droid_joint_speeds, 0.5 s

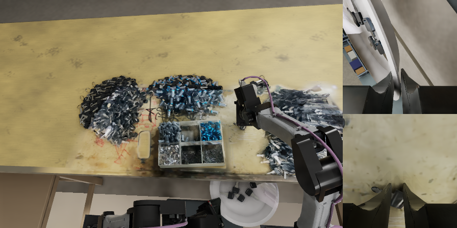R joints 21 117 76 -20 11 17, 428 -164 18, 51 0 -86, 2 -100 1, 16. L joints -85 129 33 55 -18 75, 117 -62 -71, 36 -68 -63, -30 56 -77, 8. Camera 0 0 904, 45 13 -88, 6 -99 -12

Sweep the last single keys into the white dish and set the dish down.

[0.18, -0.51, -0.69, 0.14, 0.09, 0.17, 0.83, 0.00, 0.00, 0.00, 0.00, 0.00, 0.00, 1.00]
